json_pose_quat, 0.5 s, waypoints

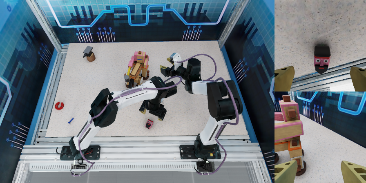R 455 -148 160, 69 70 -18, 72 -69 7, 59. L 175 -65 78, -16 6 -98, -43 -90 2, 75. Camera -165 -2 933, 49 1 -87, -1 -100 -2
{"right": {"position": [0.455, -0.148, 0.160], "rotation": [0.228, -0.697, -0.321, -0.599], "gripper": 0.059}, "left": {"position": [0.175, -0.065, 0.078], "rotation": [0.012, -0.971, 0.221, 0.086], "gripper": 0.075}}

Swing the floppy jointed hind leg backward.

{"right": {"position": [0.471, -0.135, 0.184], "rotation": [0.229, -0.674, -0.317, -0.627], "gripper": 0.060}, "left": {"position": [0.163, -0.064, 0.055], "rotation": [0.019, -0.970, 0.220, 0.100], "gripper": 0.076}}
